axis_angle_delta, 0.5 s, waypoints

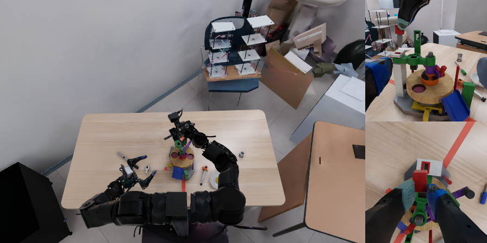R 402 24 231, 37 24 -90, 49 -87 -3, 14. L 243 151 222, 53 -82 19, -84 -54 1, 83. Camera -131 -18 1224, 52 1 -86, -2 -100 -2

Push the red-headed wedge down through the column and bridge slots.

right position: 1.1 0.9 -0.6; rotation: -0.45 0.58 -0.68 5.8; gripper: 0.0
left position: 0.0 0.1 0.0; rotation: 0.90 -0.42 0.11 0.4; gripper: 8.3
